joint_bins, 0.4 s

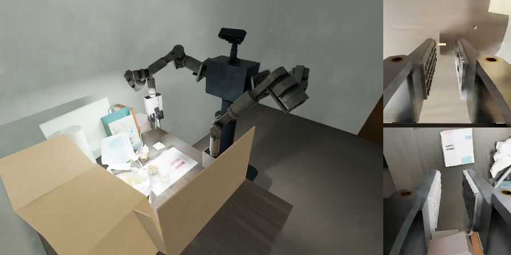R joints -32 70 66 -101 66 124 -15, 410 -210 147, 0 0 -100, 99 -15 0, 20. L joints -27 65 45 -102 -119 37 114, 454 249 27, 0 1 -100, 4 100 1, 17. Camera 969 581 779, -61 -55 -56, -67 74 0

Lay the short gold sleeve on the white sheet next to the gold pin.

128 128 128 128 128 128 128 63 129 129 127 130 127 129 128 57
